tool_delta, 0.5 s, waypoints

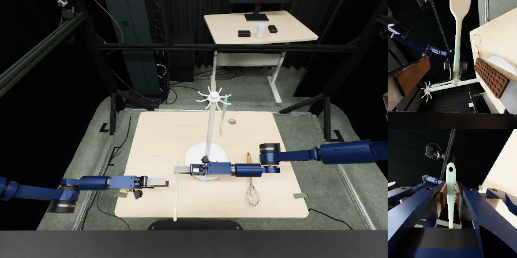R -57 600 304, -100 -1 0, -1 95 31, 13. L -95 604 259, 100 0 0, 0 95 32, 75. Base. Camera 803, 0 77 64, 100 1 0

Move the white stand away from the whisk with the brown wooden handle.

R500500500500500500487 L494491497500503500501 B500500500
